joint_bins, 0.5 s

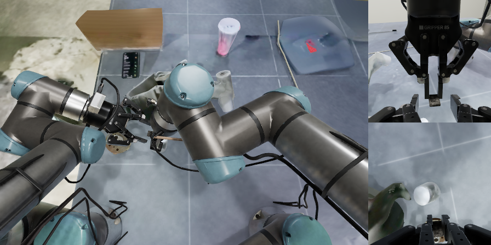R joints 118 -103 127 -126 -77 -47, 270 86 183, 6 30 -95, -98 22 1, 17. L joints 77 -102 143 -131 -150 -90, 276 117 187, -19 -84 -50, -97 23 0, 52. Camera 72 2 749, 38 0 -92, 1 -100 0

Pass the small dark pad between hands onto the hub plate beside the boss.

128 128 128 128 128 128 1 128 128 129 127 128 127 33
